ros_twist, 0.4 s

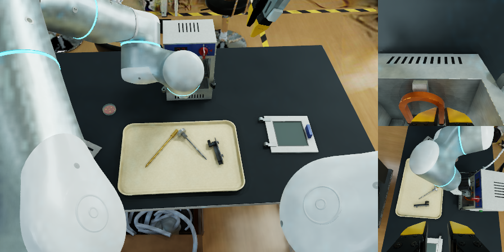R 683 -140 438, 8 34 -94, 99 10 12, 26. L 914 16 77, 64 0 -77, -2 100 -1, 7. Camera 76 26 857, 62 -3 -79, -4 -100 1

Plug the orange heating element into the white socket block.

right_twist: {linear: {x: 0.000, y: 0.000, z: 0.000}, angular: {x: 0.00, y: 0.00, z: 0.00}}
right_gripper: {position: 0.025}
left_twist: {linear: {x: 0.002, y: -0.001, z: 0.000}, angular: {x: 0.00, y: 0.00, z: 0.00}}
left_gripper: {position: 0.019}
